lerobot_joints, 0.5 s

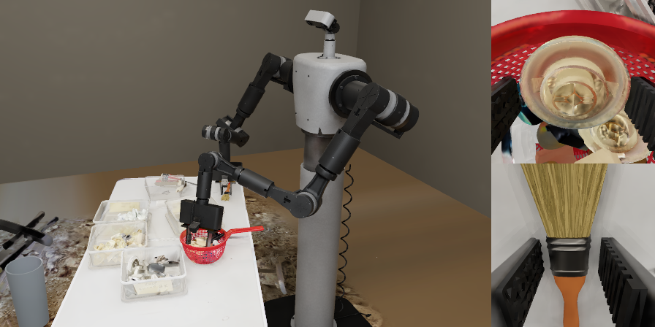R joints -68 69 48 -110 29 119 -17, 328 -268 16, -7 -14 -99, 91 -42 0, 34. L joints -119 -97 134 -82 1 107 -88, 594 250 72, 19 19 -96, 72 -70 0, 67. Camera 944 1676 893, -32 -88 -34, -94 34 0
{"right_j1.pos": -68.2, "right_j2.pos": 69.2, "right_j3.pos": 48.4, "right_j4.pos": -110.3, "right_j5.pos": 29.4, "right_j6.pos": 119.3, "right_j7.pos": -17.3, "right_grip.pos": 43, "left_j1.pos": -118.7, "left_j2.pos": -96.7, "left_j3.pos": 133.5, "left_j4.pos": -82.2, "left_j5.pos": 1.0, "left_j6.pos": 107.2, "left_j7.pos": -87.8, "left_grip.pos": 83}

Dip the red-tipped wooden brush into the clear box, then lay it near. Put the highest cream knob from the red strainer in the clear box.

{"right_j1.pos": -67.7, "right_j2.pos": 68.7, "right_j3.pos": 47.3, "right_j4.pos": -110.4, "right_j5.pos": 30.0, "right_j6.pos": 118.6, "right_j7.pos": -16.4, "right_grip.pos": 0, "left_j1.pos": -118.8, "left_j2.pos": -96.7, "left_j3.pos": 133.5, "left_j4.pos": -82.2, "left_j5.pos": 1.1, "left_j6.pos": 107.1, "left_j7.pos": -87.8, "left_grip.pos": 50}
